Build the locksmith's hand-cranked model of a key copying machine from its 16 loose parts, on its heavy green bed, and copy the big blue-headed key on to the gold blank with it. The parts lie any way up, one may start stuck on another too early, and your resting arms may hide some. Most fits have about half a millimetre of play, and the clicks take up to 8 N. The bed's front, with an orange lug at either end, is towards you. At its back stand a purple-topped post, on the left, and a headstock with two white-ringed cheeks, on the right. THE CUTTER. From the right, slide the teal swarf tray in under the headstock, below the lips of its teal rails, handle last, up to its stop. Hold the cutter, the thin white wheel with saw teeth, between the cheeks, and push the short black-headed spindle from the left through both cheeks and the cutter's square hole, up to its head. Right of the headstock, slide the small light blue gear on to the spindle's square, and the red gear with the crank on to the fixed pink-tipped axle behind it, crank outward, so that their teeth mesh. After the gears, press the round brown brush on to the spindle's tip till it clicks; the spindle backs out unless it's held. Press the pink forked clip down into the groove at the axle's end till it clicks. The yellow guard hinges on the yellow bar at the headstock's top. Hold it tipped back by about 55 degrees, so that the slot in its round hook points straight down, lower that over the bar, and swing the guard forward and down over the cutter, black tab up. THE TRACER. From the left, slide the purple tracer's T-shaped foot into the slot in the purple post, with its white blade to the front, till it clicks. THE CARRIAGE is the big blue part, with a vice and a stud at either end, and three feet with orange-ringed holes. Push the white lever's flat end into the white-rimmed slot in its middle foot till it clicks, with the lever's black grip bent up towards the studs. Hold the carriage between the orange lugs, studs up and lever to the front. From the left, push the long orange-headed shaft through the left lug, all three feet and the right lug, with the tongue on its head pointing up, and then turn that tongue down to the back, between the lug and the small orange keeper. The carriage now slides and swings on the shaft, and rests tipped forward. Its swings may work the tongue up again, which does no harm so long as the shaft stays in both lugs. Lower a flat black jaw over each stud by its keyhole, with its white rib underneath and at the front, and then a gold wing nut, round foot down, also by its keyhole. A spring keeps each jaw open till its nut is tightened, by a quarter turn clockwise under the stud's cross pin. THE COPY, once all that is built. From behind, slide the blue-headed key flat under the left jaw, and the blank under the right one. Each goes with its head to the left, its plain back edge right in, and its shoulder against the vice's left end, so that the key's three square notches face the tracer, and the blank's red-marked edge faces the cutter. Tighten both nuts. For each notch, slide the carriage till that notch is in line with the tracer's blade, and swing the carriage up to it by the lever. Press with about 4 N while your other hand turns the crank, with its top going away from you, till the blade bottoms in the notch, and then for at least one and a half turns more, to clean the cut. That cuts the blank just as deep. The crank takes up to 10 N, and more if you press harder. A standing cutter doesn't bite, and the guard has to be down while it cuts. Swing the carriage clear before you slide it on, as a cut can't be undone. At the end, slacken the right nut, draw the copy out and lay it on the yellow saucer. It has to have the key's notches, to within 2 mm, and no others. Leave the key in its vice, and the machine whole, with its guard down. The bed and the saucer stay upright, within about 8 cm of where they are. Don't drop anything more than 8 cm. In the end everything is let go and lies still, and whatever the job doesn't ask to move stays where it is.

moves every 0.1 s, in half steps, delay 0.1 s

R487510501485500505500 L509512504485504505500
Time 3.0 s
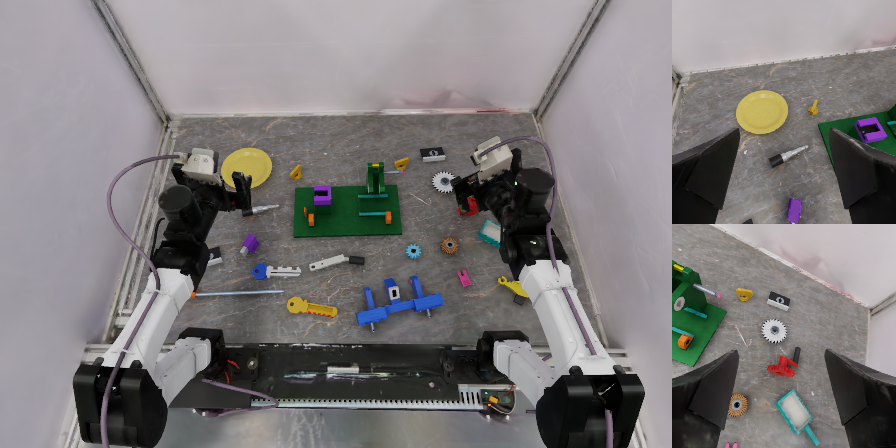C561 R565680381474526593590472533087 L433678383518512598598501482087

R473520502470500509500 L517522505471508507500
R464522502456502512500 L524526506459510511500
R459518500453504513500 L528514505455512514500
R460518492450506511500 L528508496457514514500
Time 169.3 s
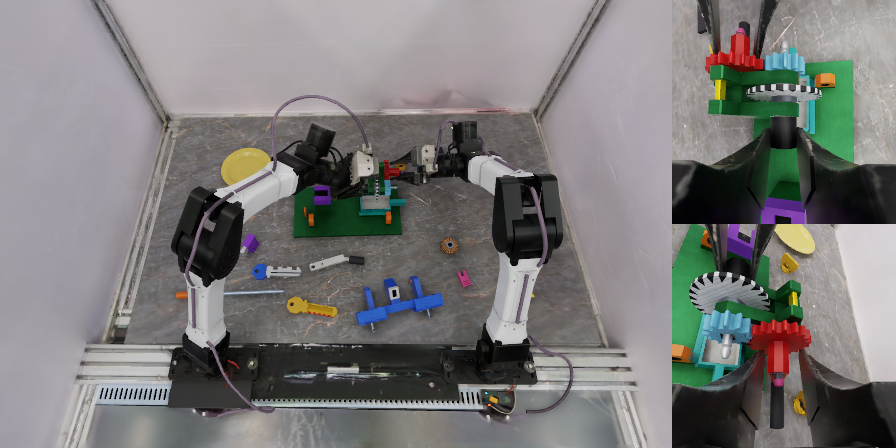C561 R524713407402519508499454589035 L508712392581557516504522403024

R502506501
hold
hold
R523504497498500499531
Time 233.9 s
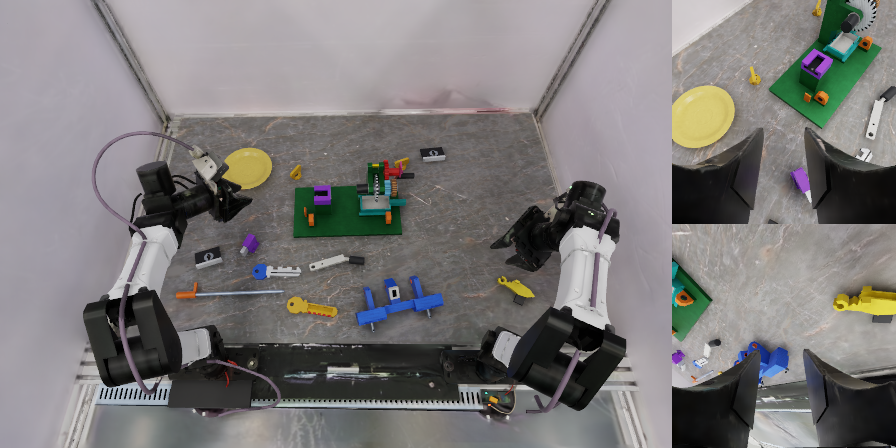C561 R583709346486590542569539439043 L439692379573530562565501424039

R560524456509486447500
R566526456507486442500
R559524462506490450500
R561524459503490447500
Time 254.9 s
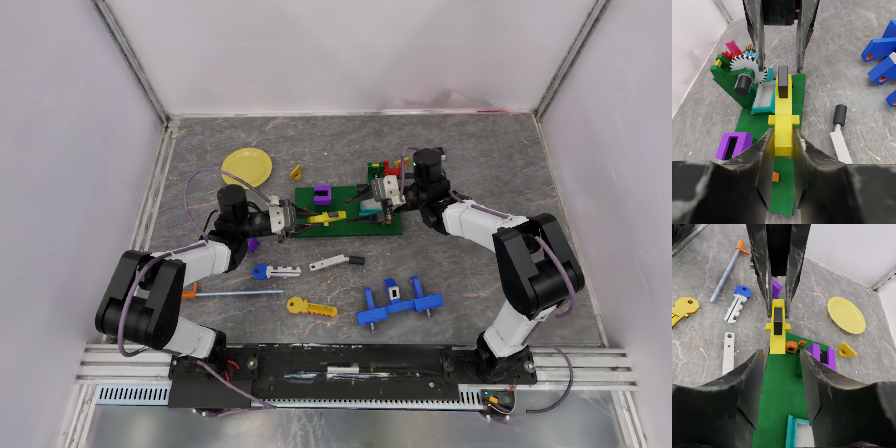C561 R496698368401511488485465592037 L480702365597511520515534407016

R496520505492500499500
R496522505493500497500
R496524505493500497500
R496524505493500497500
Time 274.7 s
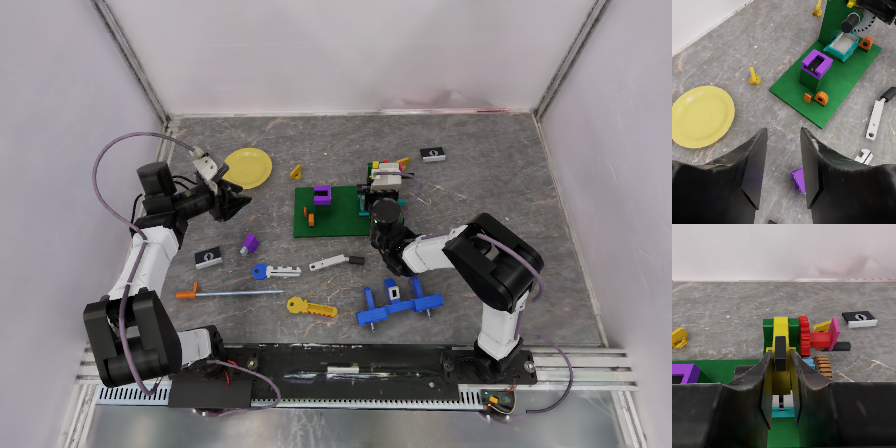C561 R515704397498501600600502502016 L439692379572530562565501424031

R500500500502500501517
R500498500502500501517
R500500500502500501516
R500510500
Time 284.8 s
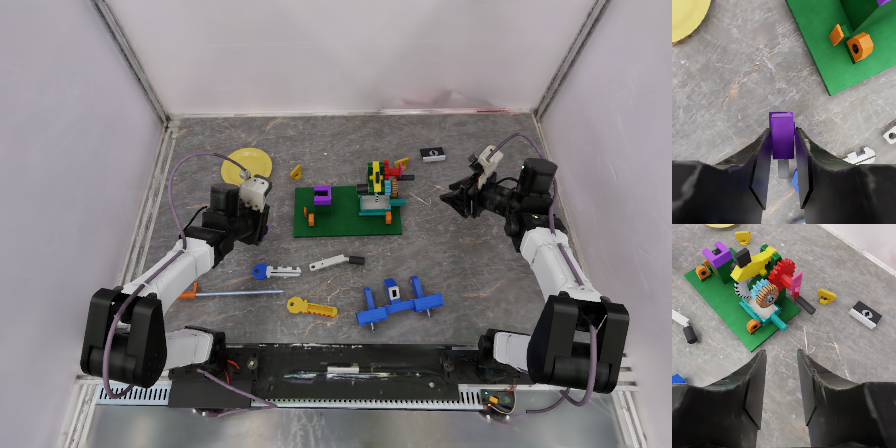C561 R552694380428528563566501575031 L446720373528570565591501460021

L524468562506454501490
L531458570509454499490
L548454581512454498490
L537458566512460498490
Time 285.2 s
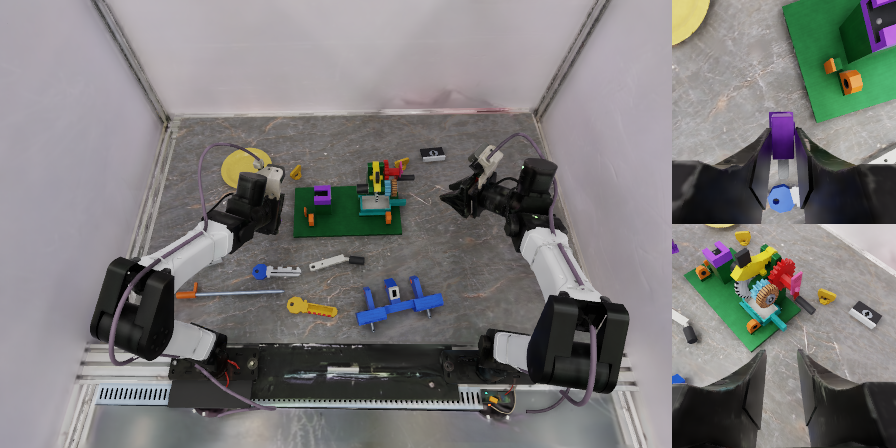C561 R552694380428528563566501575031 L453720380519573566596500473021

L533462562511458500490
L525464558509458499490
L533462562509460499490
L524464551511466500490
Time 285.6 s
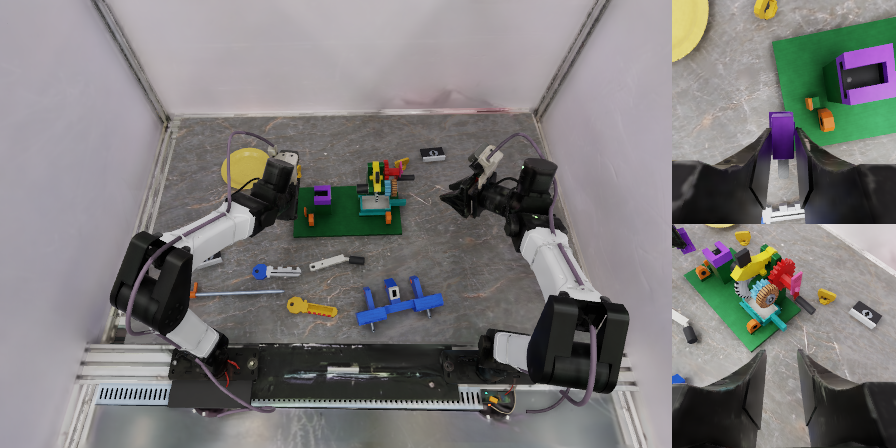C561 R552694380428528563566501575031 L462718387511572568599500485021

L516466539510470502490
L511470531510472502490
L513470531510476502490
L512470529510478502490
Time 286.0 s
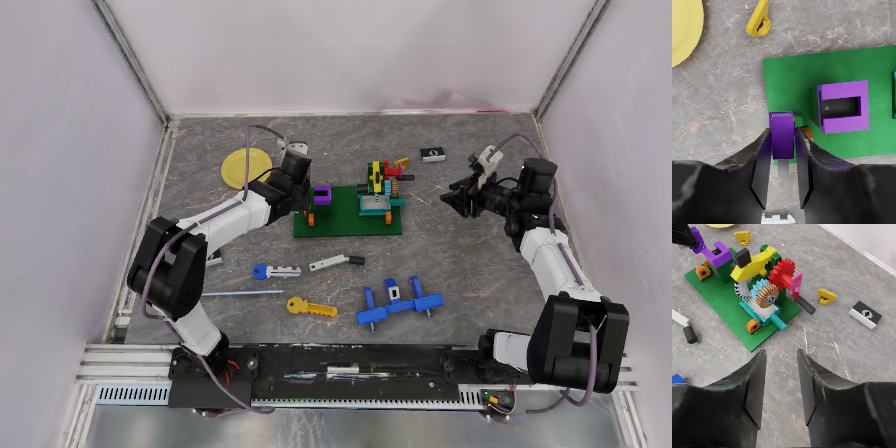C561 R552694380428528563566501575031 L467717392505572569600500493021

L502470525510482502490
L500470522510484502490
L501470518510486502490
L506470518510486502490
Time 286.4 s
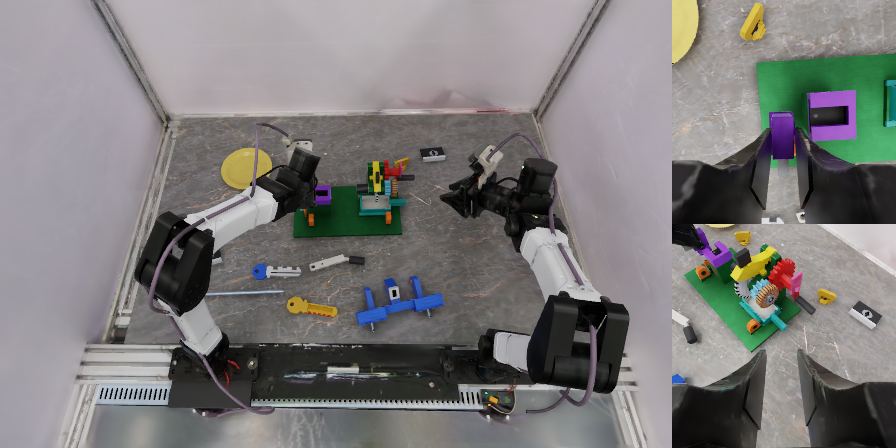C561 R552694380428528563566501575031 L470717393503573568600500496021

L512472518513488501490
L509472519513488501490
L503472519513488501490
L498470521513488501490
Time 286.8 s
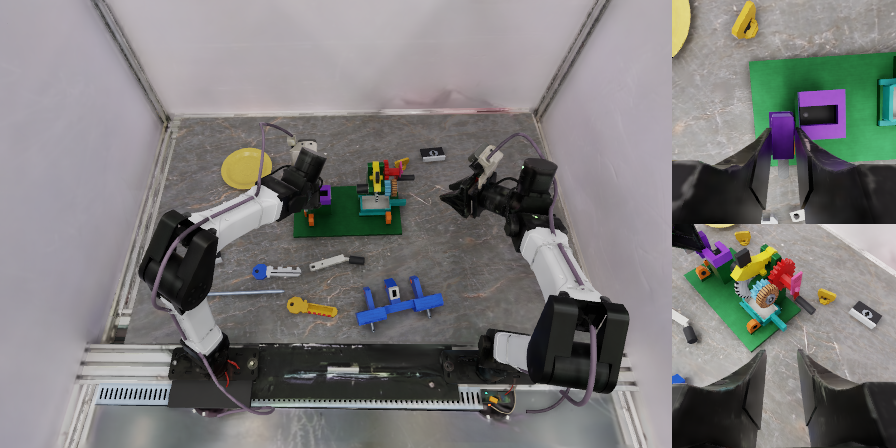C561 R552694380428528563566501575031 L472717392503573568600500496021

L495468522513488501490
L495468522513488501490
L495468522513488501490
L496470520513488501490
L495472517511490500490
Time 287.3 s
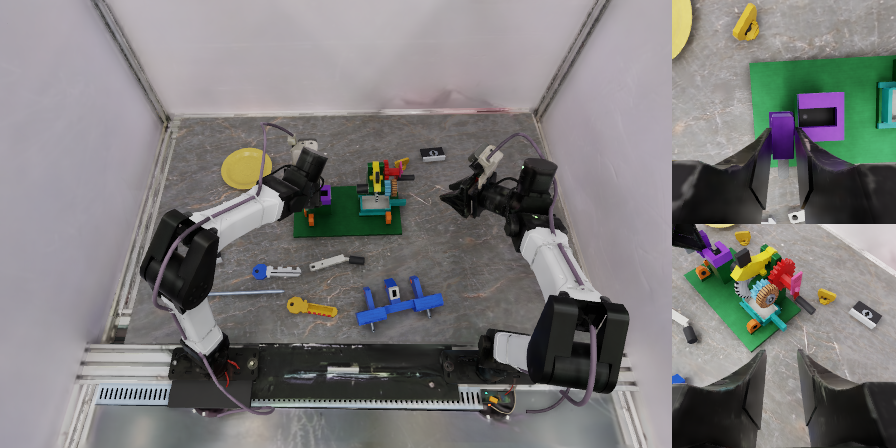C561 R552694380428528563566501575031 L472716393502572569600500498021

L495482513508492501490
L495488507504496502490
L496494505
L497496501
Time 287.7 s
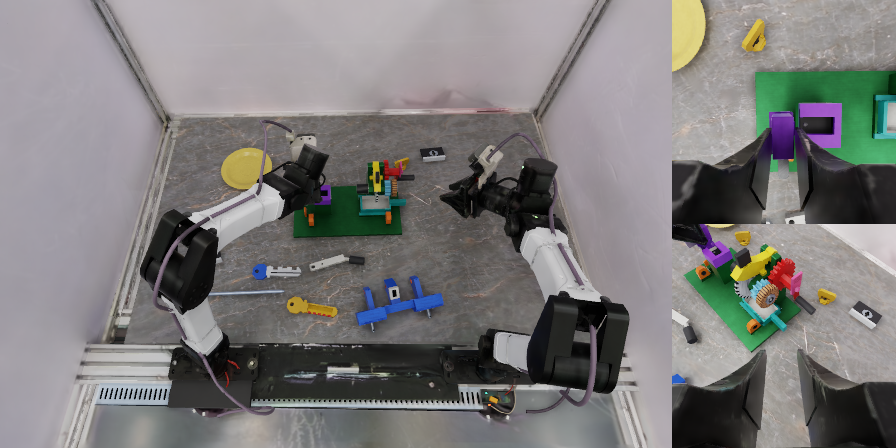C561 R552694380428528563566501575031 L472713395499570572600501501021

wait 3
L498504499499502497490
L500504500500502496490
L500504500
L503504499
L503504499
L503504499
L503506497
L502506496
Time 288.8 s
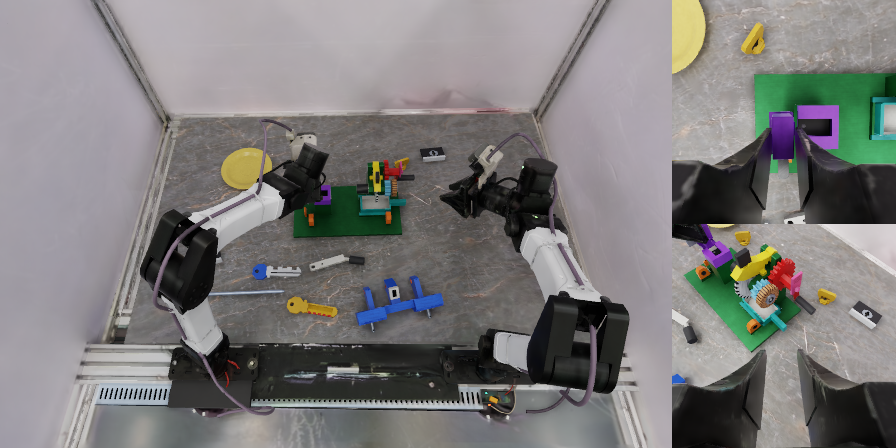C561 R552694380428528563566501575031 L473713395500569572600500501021

L499506497
L496502498
L496498500
L496498500
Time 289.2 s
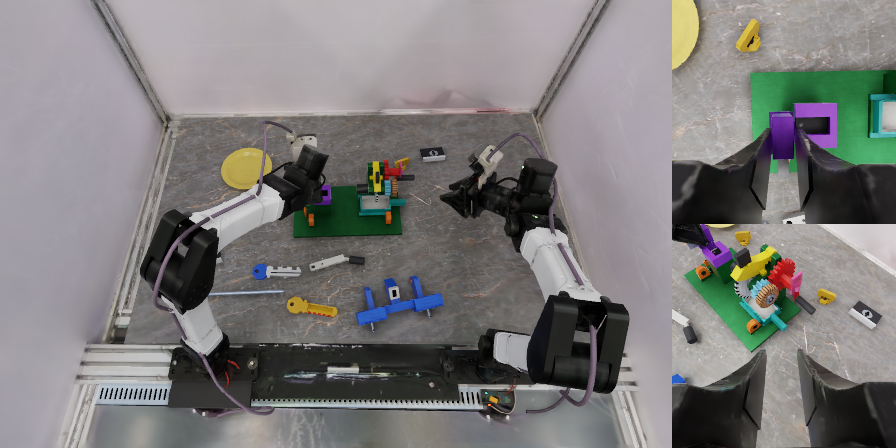C561 R552694380428528563566501575031 L473714395501570572600498500021

L496498500
L498494499
L500494500
L500494500
L500496500
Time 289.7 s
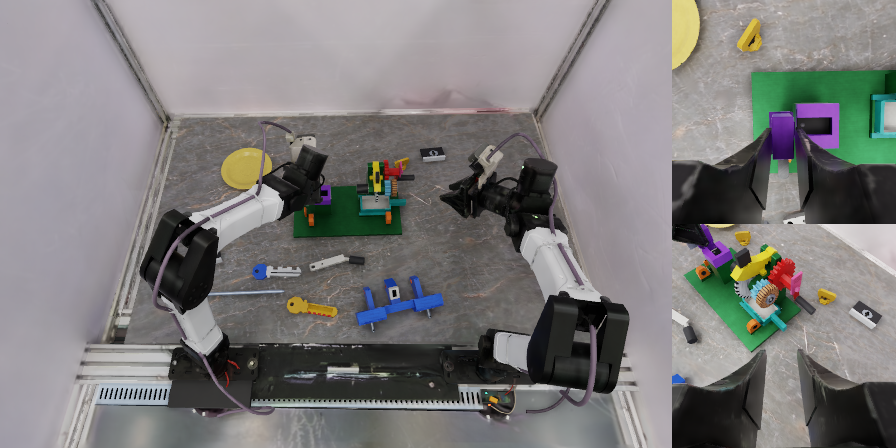C561 R552694380428528563566501575031 L473714395501570572600498500021

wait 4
L503496499507500499490
L506494501514502497490
L505496498518502499490
L505496498522502500490
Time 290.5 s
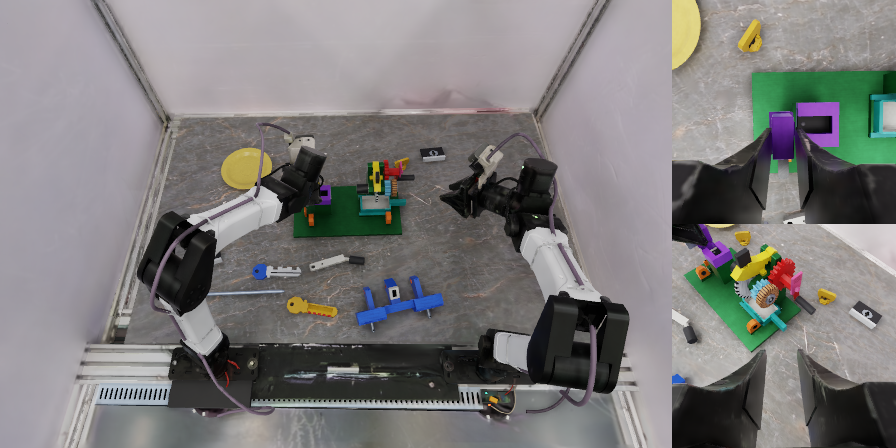C561 R552694380428528563566501575031 L472714394502568573600497500021

L506494502517500501490
L509494504514502502490
L509492508510500502490
L506494507508500501490
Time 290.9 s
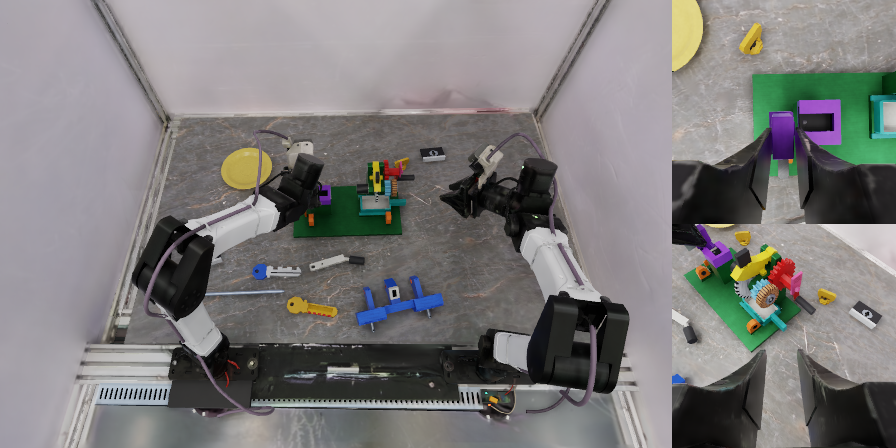C561 R552694380428528563566501575031 L472714394503564577600496500021

L504498502
L504500500
hold
hold
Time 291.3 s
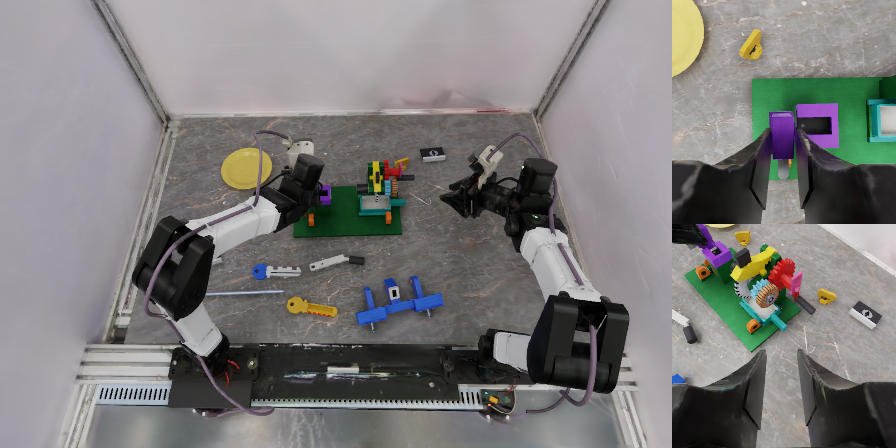C561 R552694380428528563566501575031 L472713394503562579600496500021

hold
hold
hold
hold
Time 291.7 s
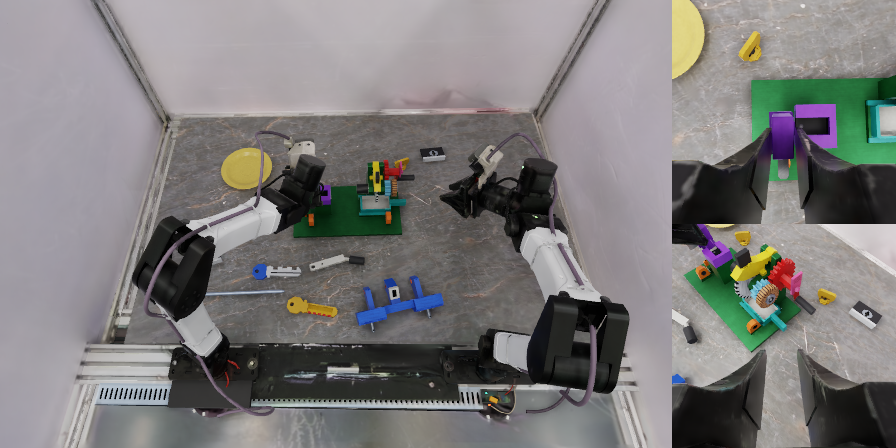C561 R552694380428528563566501575031 L473713395502561579600497500021

hold
L497502501493500501490
L497504503487498501490
L497504503487498501490
L500500504489498500490
L505504504492500499490
L503510503492500499490
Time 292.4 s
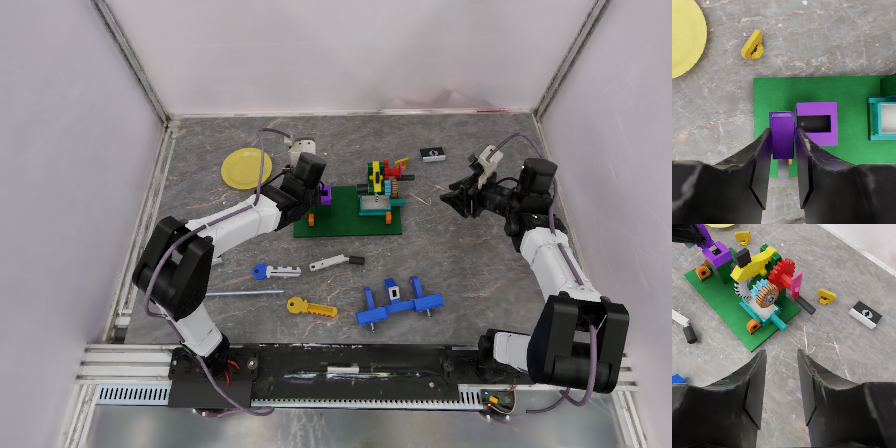C561 R552694380428528563566501575031 L472713394501563578600499500021

L505508504494500498490
L506506507494500498490
L506506507494500498490
L504506506
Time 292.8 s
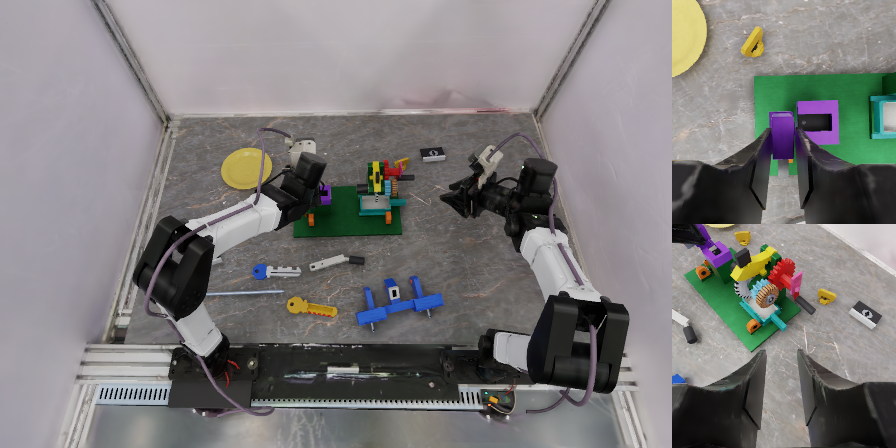C561 R552694380428528563566501575031 L473713394501564577600499499021

L501508503
L498506499
hold
hold
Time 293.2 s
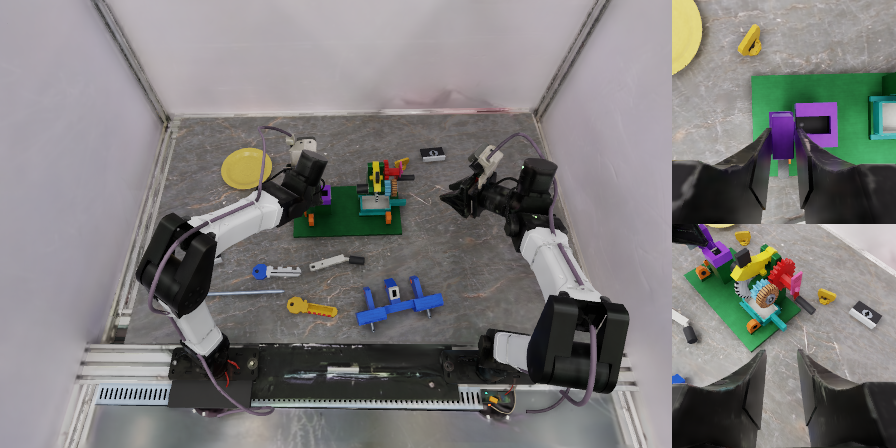C561 R552694380428528563566501575031 L473714394501565576600498499021

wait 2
L504498500
L507498499
L509498499501502498490
L511498500
L511498500
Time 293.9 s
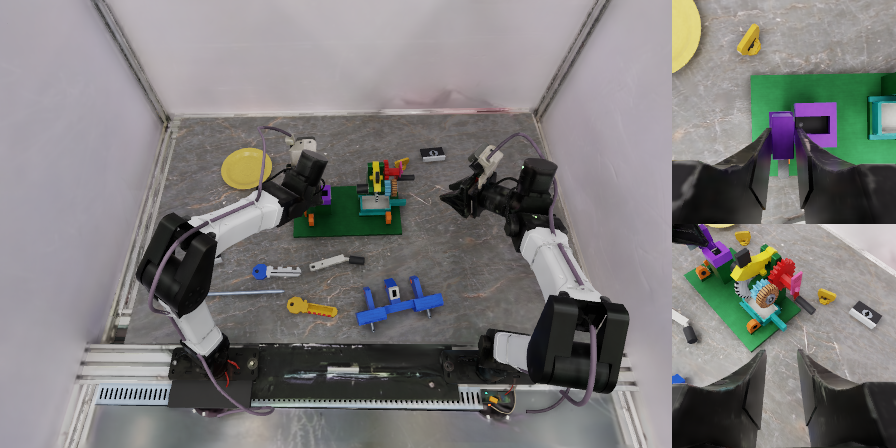C561 R552694380428528563566501575031 L473714394502566575600498500021

L513498501
L513498499
L515496500
L513496499
L511496500
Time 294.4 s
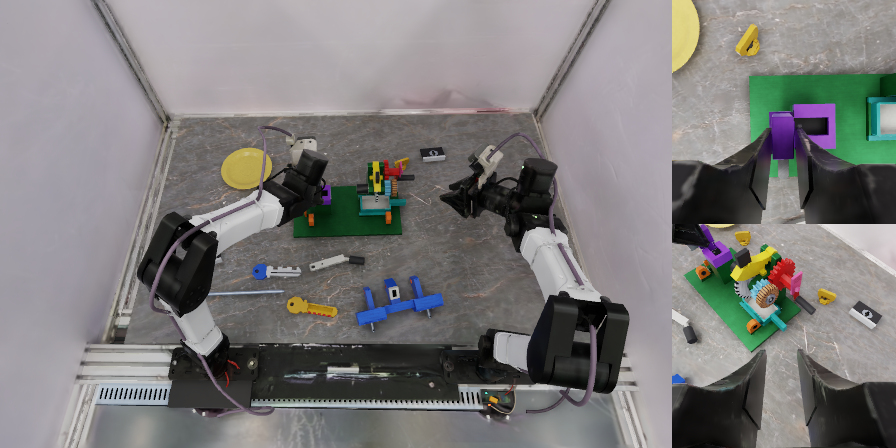C561 R552694380428528563566501575031 L473714395502566575600497500021

L509498499
L508498497
L508498497
L508500497
L508500497
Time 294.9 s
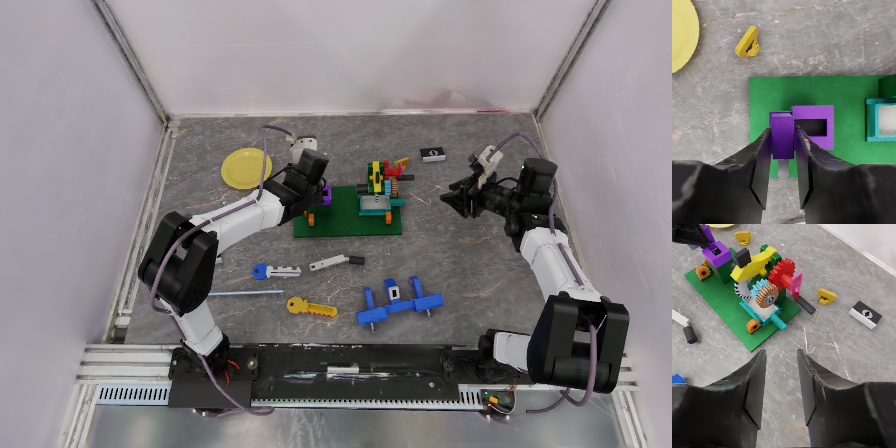C561 R552694380428528563566501575031 L474714395502565576600497500021

L507500499
L505500498
hold
hold
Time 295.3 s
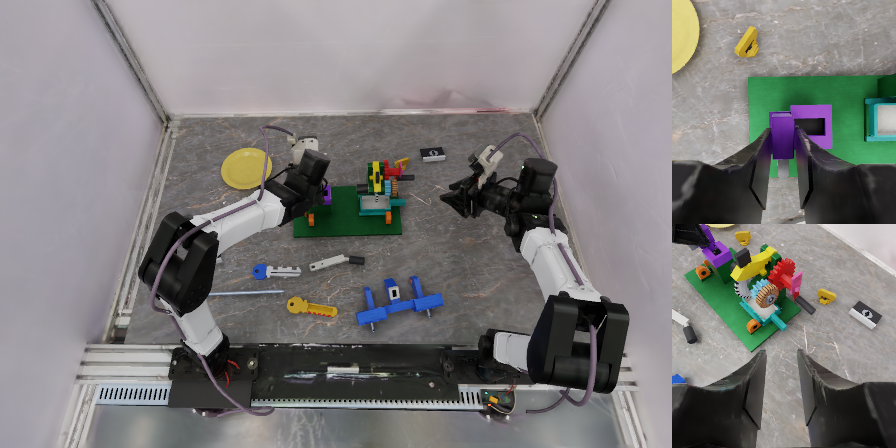C561 R552694380428528563566502575031 L474713395501565576600498500021

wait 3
L497500501
L491500501
L486500503
L480500502503500499490
L474500500
L474500500
L479500498
L479500498
L479500498
L479500498
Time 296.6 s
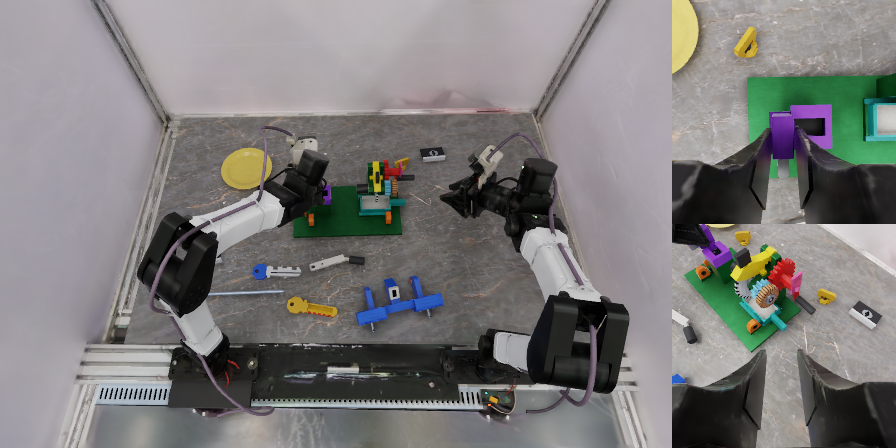C561 R552694380428528563566502575031 L474713395502565576600497500021

L479502498
L479500498
L482500497
L487498501
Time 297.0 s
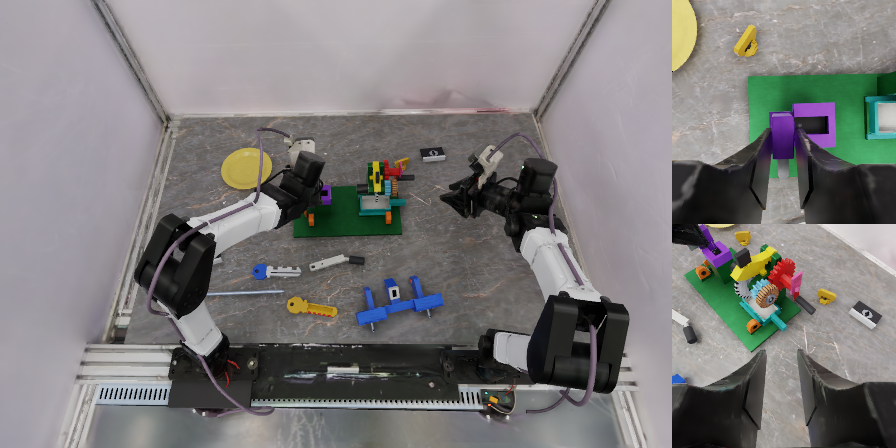C561 R552694380428528563566502575031 L473714394504565576600496499021

L490494502
L495494502
L497494501
L497496501
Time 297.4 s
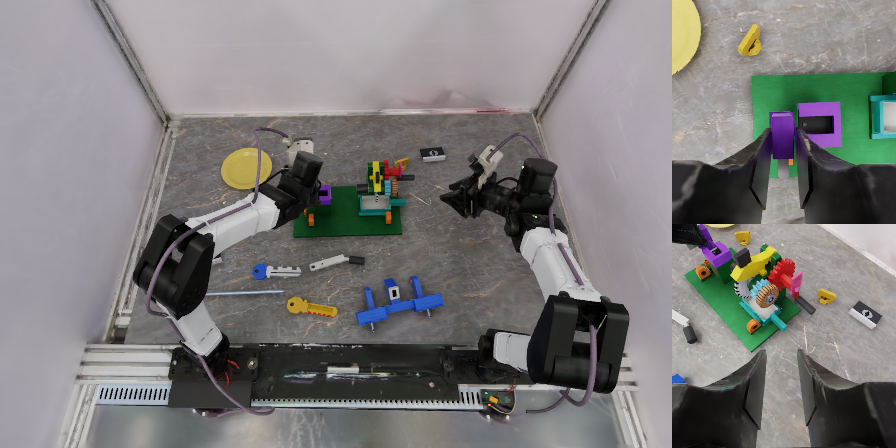C561 R552694380428528563566502575031 L472714395504565576600496498021

L497498501
hold
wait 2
L503498499499500502490
L510498498
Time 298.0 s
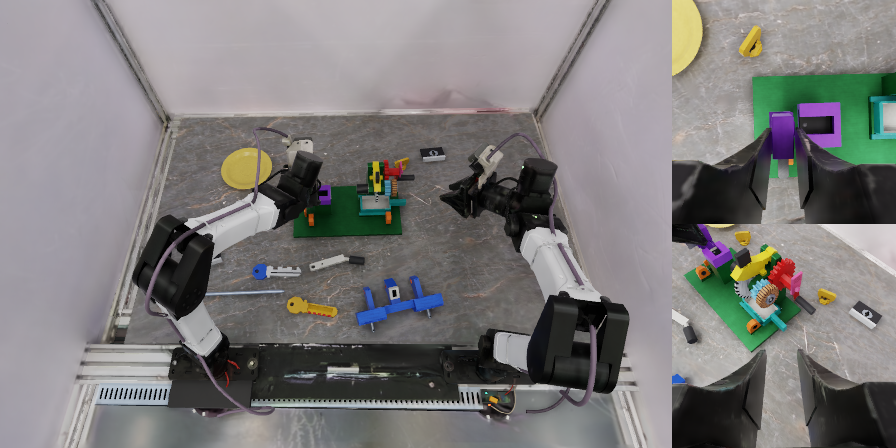C561 R552694380428528563566502575031 L472714395503565576600497499021

L514498497
L515498500
L516496503
L519496502
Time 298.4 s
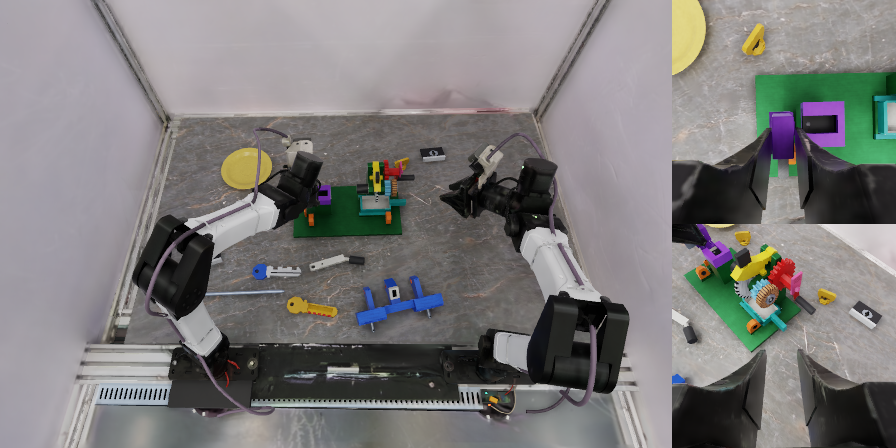C561 R552694380428528563566502575031 L471714394502565576600498499021

L523496503
L524494504
L525494506
L525494506
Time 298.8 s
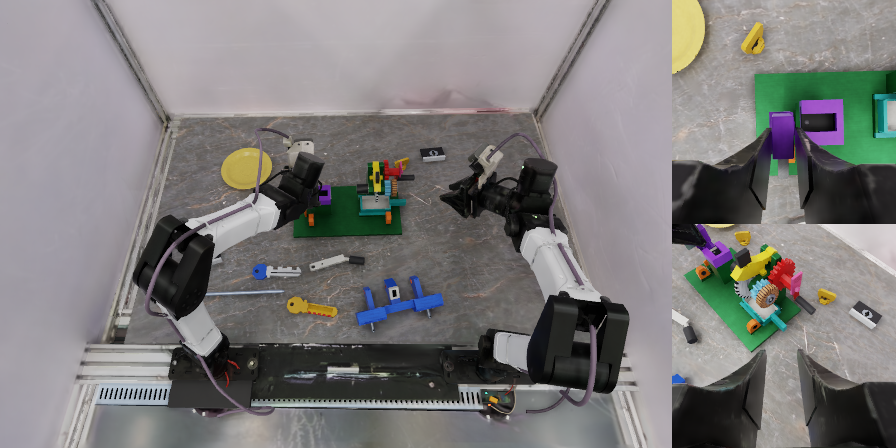C561 R552694380428528563566502575031 L472714394502565576600498499021

L524498506
L520502504
L518504503
L517504505
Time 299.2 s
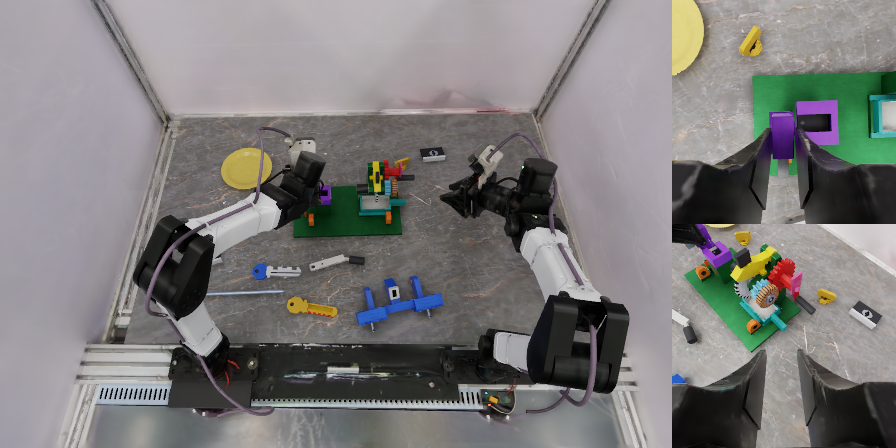C561 R552694380428528563566502575031 L473713394502564576600498499021

L517504505
L517504505
L510508502
L509506499
L507502499
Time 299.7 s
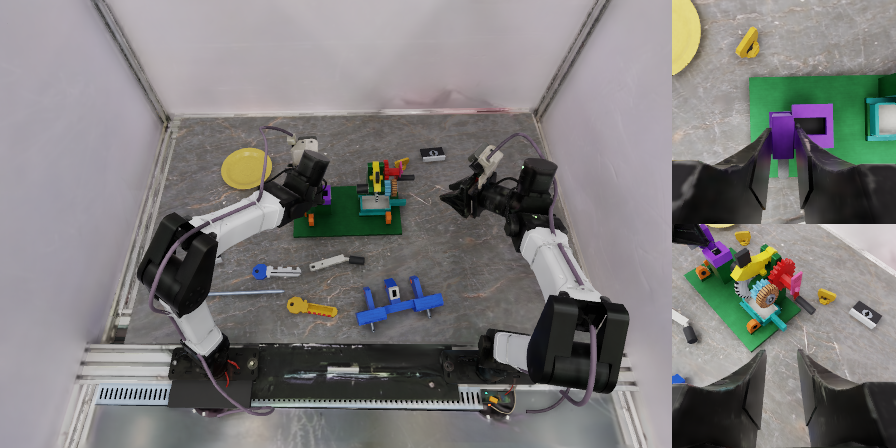C561 R552694380428528563566502575031 L474713395501565576600498500021

L504500500
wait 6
L497502501496502498490
L490502502
L486502503494502499490
L481502503492502499490
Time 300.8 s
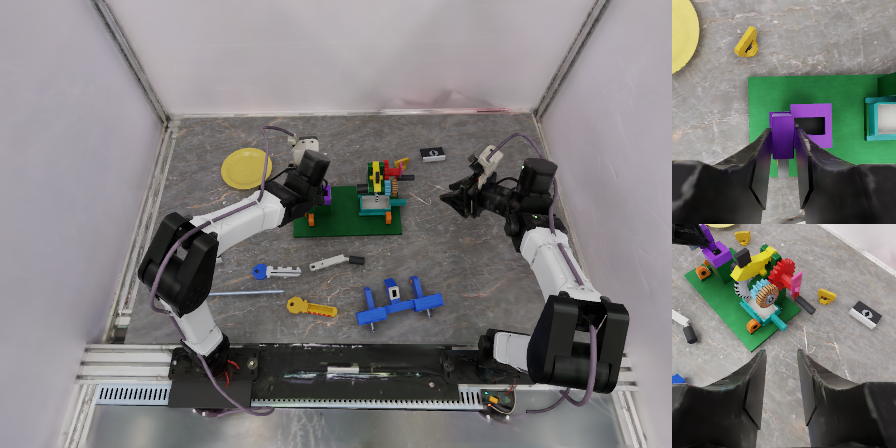C561 R552694380428528563566502575031 L474713395502565576600498500021

L478502501489502500490
L478502501491502501490
L478502500495500502490
L480502500
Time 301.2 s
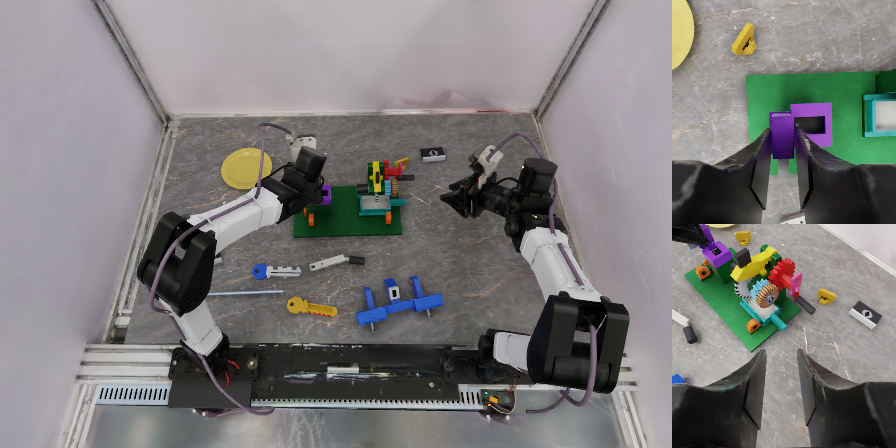C561 R552694380428528563566502575031 L474713395504568574600495498021

L480502500
L480502500
L480502500
L482502501
L487500501
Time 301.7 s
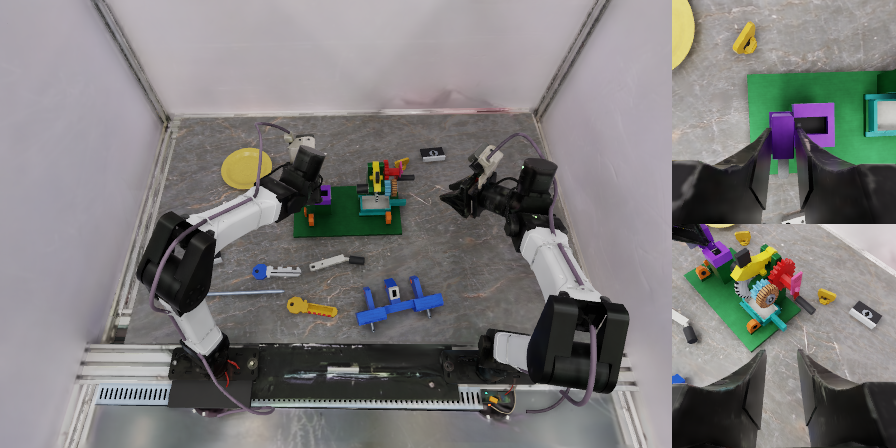C561 R552694380428528563566502575031 L473714395504568573600495499021

L492500499
L496500498
hold
hold
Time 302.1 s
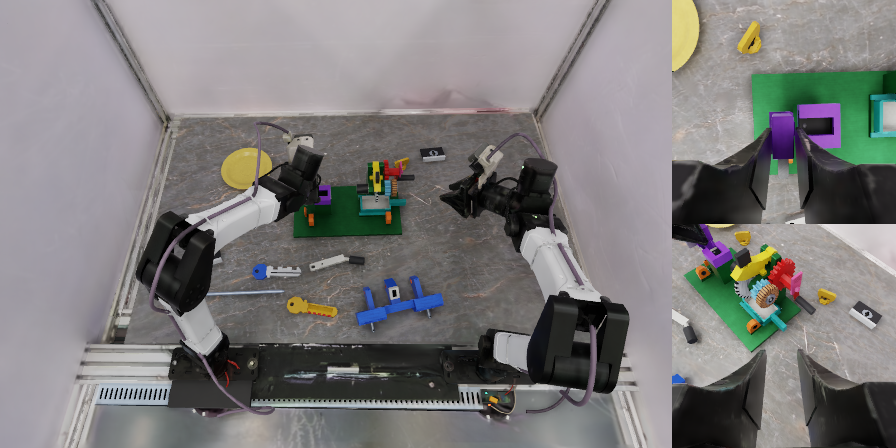C561 R552694380428528563566502575031 L472714395503569573600496499021

hold
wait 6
L502498496506500501490
L508498492513500501490
L509496493513500501490
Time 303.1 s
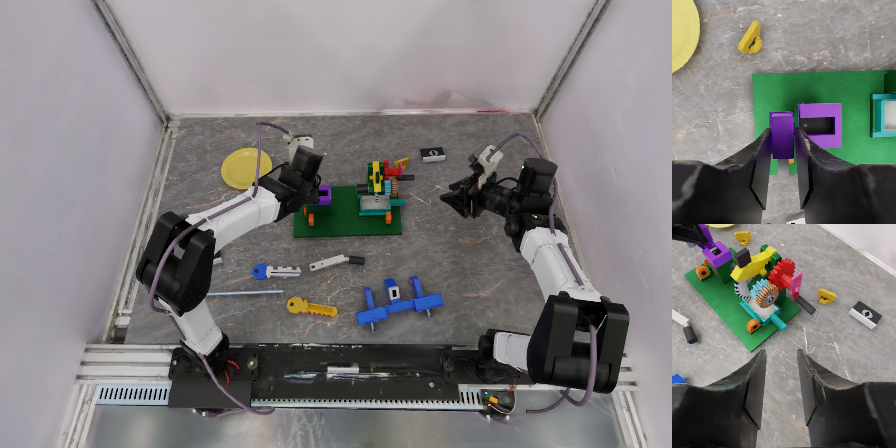C561 R552694380428528563566502575031 L471715395503569573600497499021

L510488502512500498490
L514482508510502496490
L512482507509502495490
L508486506508502497490
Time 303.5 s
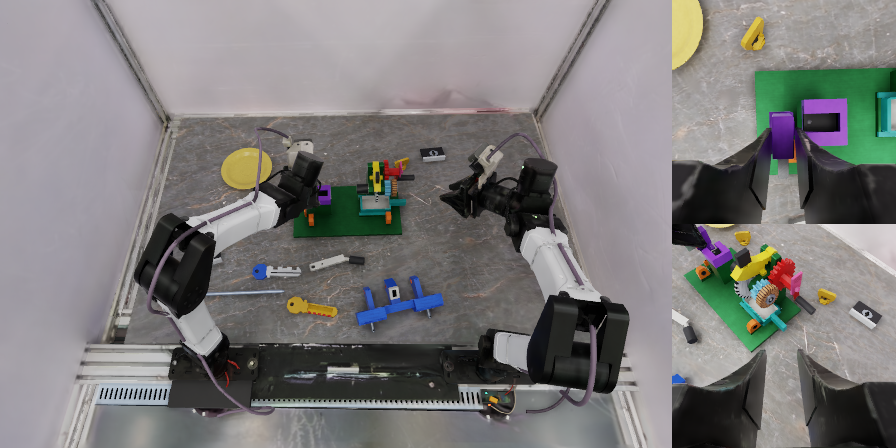C561 R552694380428528563566502575031 L471715394502567574600498499021

L509488504505502498490
L507492503
L506496501
L506496501
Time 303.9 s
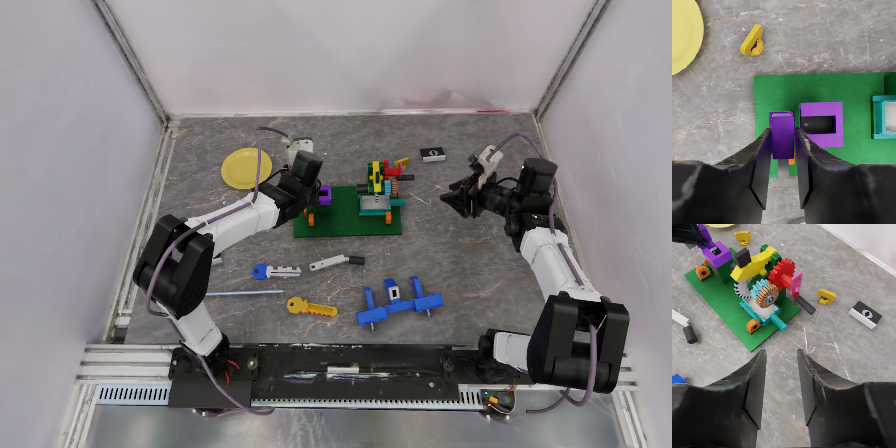C561 R552694380428528563566502575031 L472714394503565576600497499021

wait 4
L502500501
L504500502
L506500501497498501490
L506500501
L508502501496498500490
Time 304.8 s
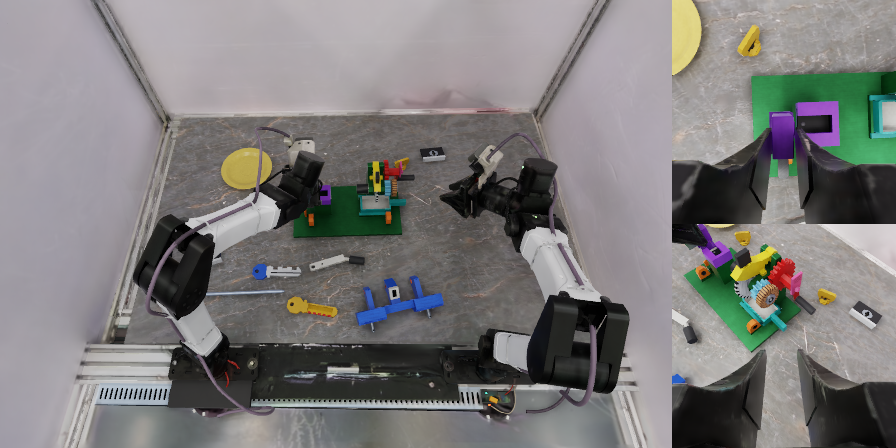C561 R552694380428528563566502575031 L472714394503565576600497498021

L509500504
L509500504494498499490
L511504505494498499490
L512508503494498499490
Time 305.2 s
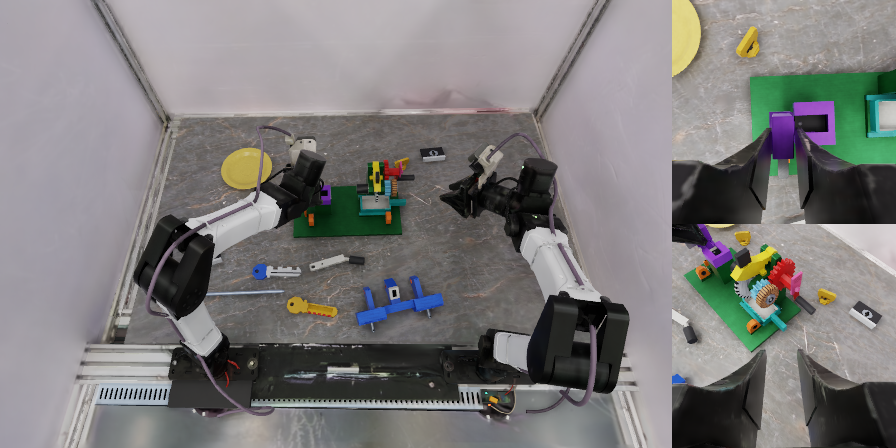C561 R552694380428528563566502575031 L473712394503565576600498498021

L512514503494498499490
L512516503494498499490
L512516503492498499490
L512516503492498499490
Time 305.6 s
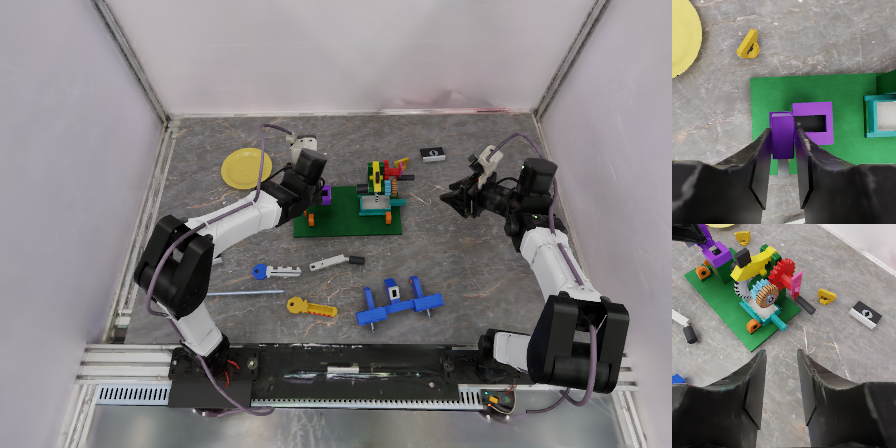C561 R552694380428528563566502575031 L473712394503565576600498498021

L512516503493498497490
L512516503494498498490
L511516500494500498490
L511510500
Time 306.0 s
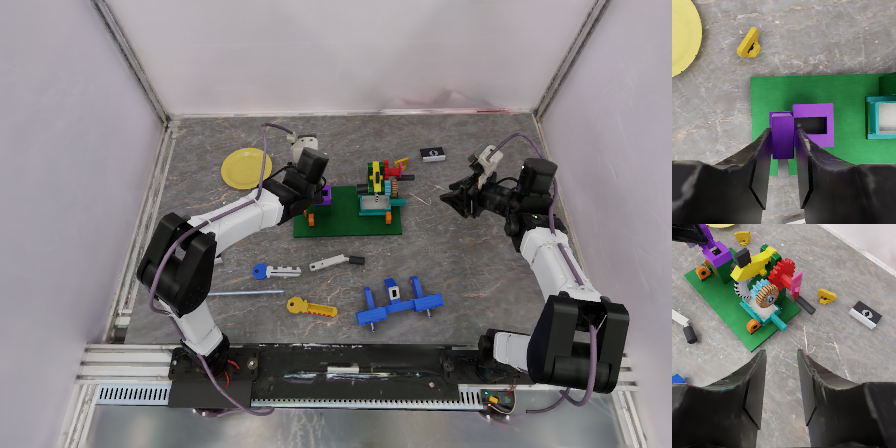C561 R552694380428528563566502575031 L474713395501566575600499499021

L507504499
L503504497
L503502497
L501502498
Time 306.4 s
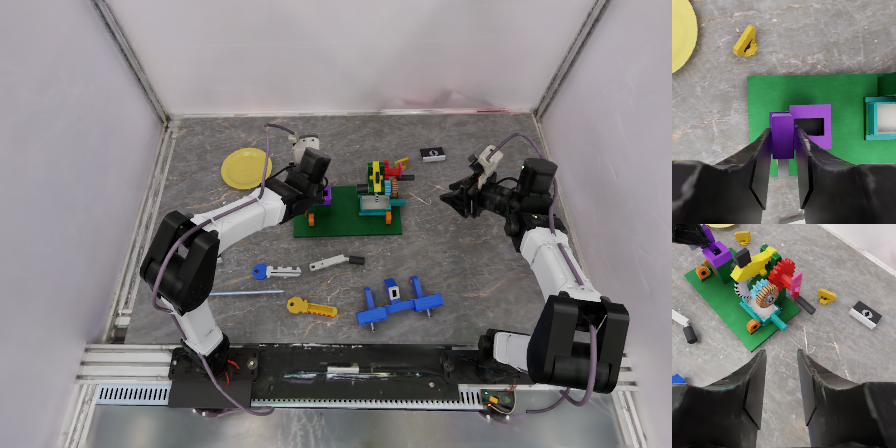C561 R552694380428528563566502575031 L474713395502566575600498499021

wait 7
L513498499500504496490
L524496499499506491490
L534492501499506487490
L542488503500508485490
